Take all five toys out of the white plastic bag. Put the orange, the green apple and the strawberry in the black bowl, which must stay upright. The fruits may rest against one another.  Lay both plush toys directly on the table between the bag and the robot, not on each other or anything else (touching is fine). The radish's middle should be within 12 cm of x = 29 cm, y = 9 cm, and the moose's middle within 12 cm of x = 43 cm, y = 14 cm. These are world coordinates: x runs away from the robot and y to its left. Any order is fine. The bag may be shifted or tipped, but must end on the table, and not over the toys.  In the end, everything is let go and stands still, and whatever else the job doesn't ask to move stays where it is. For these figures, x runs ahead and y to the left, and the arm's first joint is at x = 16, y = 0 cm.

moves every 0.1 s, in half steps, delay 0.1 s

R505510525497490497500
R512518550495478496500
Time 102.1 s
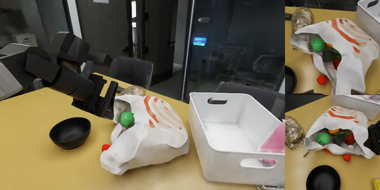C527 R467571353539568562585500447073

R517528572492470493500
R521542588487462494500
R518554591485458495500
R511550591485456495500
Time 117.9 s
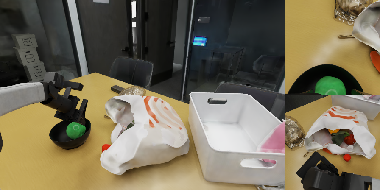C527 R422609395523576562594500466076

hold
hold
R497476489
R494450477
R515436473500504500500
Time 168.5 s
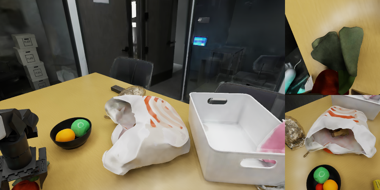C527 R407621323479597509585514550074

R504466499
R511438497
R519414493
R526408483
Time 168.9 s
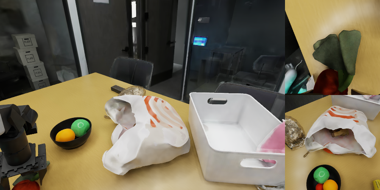C527 R407616325478597512586513550074

R541428481494508498500
R555448486492520498500
R567470500495532496500
R569482513499536497500
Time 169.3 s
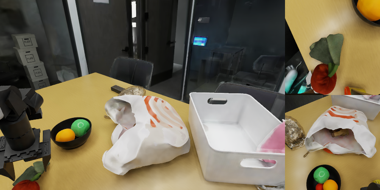C527 R412606327480596518589511544074

R570486524503538497500
R571486535508540496500
R572484545513544493500
R573482556514546494500
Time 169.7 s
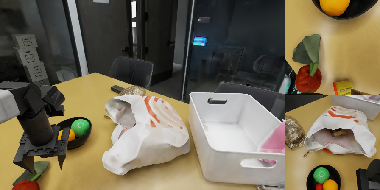C527 R426605331486597522597509521074

R575482561517548493500
R577482564519550493500
R577482564521550494500
R577480562521552494500
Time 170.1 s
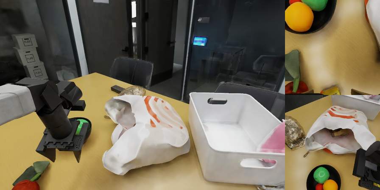C527 R436604338495596528600505501074

R578480564521552494500
R580480565521552494500
R580480565519552493500
R583480564519554493500
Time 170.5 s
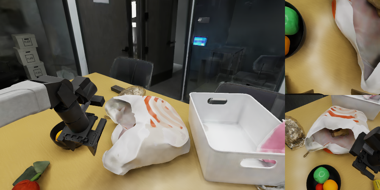C527 R449603347507593536596503473074

R583480562521554494500
R584480560521556494500
R584478560521556494500
R583478562521556494500
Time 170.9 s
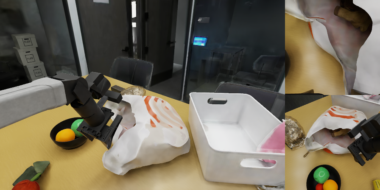C527 R461602355520590538586503449074

R584478560521556494500
R585480558519556493500
R585480556519556493500
R585480556519556493500
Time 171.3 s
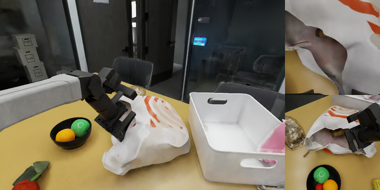C527 R473601364533587538570504429074

R581482550519554493500
R572484543518548495500
R563486534516542497500
R543488522511530497500
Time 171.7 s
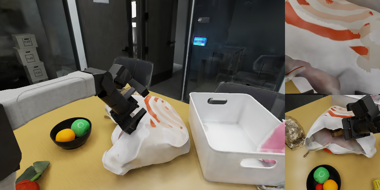C527 R484600371544583535552508415074

R536488518509526497500
R533490516509522499500
R532490518507520498500
R529492515506518500500
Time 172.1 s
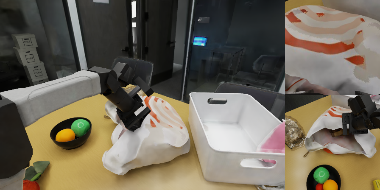C527 R489599374549581532542510410074

R526494510504518499500
R523496507504516501500
R524496505504516501500
R522498505502514501500
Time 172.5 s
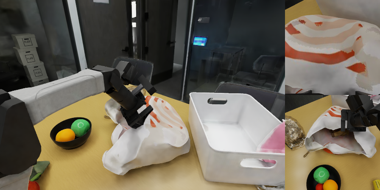C527 R492598377553579531536513408074

R517500499501512503500
R509502497499508502500
R506502494499506504500
R504502493
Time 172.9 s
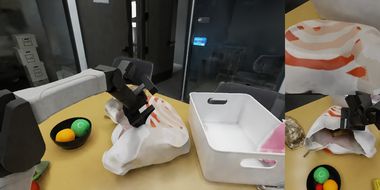C527 R494598378554578531533514407074

R504502495
R504502493
R502504492
R499506491
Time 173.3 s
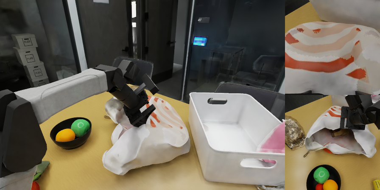C527 R495597378555578531531515406074

R496506492
R495504496
R496502499
hold
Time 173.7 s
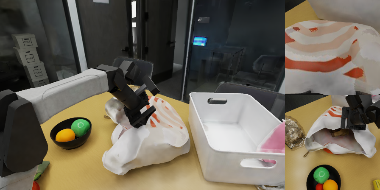C527 R495598377554579529530514406074

hold
hold
R516520509
R531538516
R545556524
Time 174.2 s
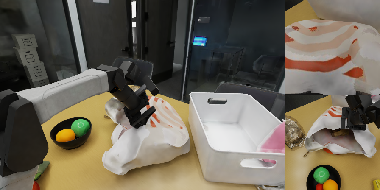C527 R496599377554580528530513405074

R555564532
R553562538506496495500
R550560543509494492500
R539556542511492493500
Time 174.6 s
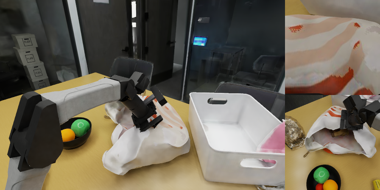C527 R502610378553582523527510404074

R532558539508490494500
R526556531508490496500
R521554527505492497500
R514542521505492497500
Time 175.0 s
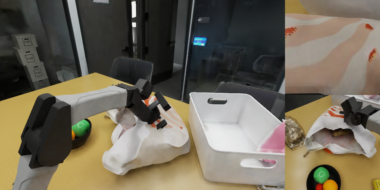C527 R507618382554580525527511404074

R511532520505492497500
R505522516505492497500
R504518514505492497500
R501518509503492499492
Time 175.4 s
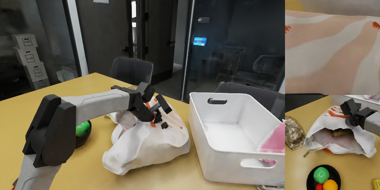C527 R508620383555580525527512404074

R500518508503492499492
R500518508502492501483
R500518508502492501483
R500514506500492500483
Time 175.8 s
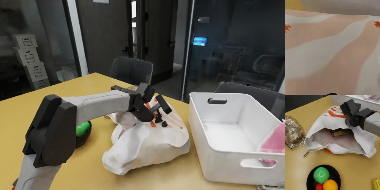C527 R509621384555579526527513405059

R499510504500494500483
R497510501500496500483
R496508499499498502483
R495508496497500503483
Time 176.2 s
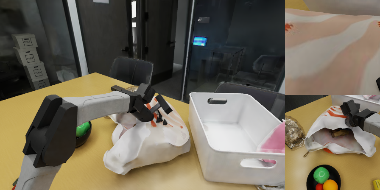C527 R509622385555578529530514406041

R494510492497500503483
R494508492497500503492
R494508494497500503492
R490482491495500503492
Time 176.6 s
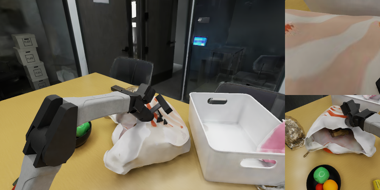C527 R510622385555578530531515406039

R487454488
R484430485
R483406482
R482386484
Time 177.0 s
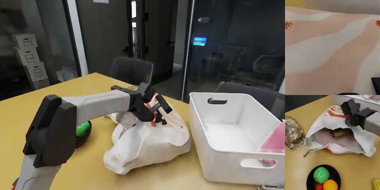C527 R508620384553580527530512406039

R480376483506502495490
R470378474506502495490
R463372465506502494490
R457354462511502491490
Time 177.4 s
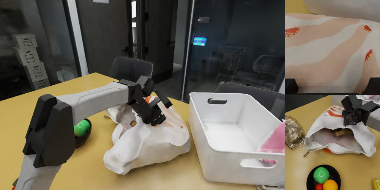C527 R505614380550583524530509405039

R472356475516502488490
R470350476519502485490
R477374487519502487490
R481396492516502488490
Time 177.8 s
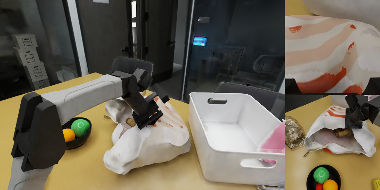C527 R502606375550584523530508405039

R487410500516502488490
R491414503516502488490
R492414506516502488490
R492414506516502488490
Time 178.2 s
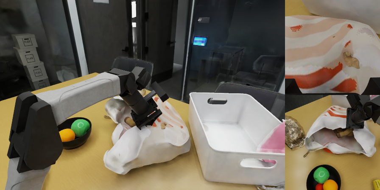C527 R501604374549584523530508405039

R494420506516502488490
R494436505514502490490
R497464501508502494490
R503496499
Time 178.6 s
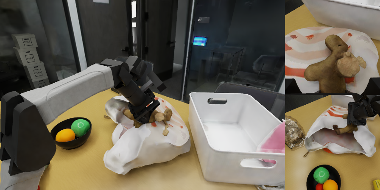C527 R499593375554579529531514406039

R504518499
R504522499495502503490
R504522499495502503490
R504520499495502503490
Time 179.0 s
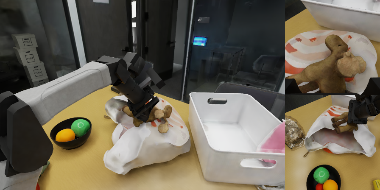C527 R499590375555578531531515406039

R504520499
R504520499
R504518499
R504518499
R503514499
R503508499
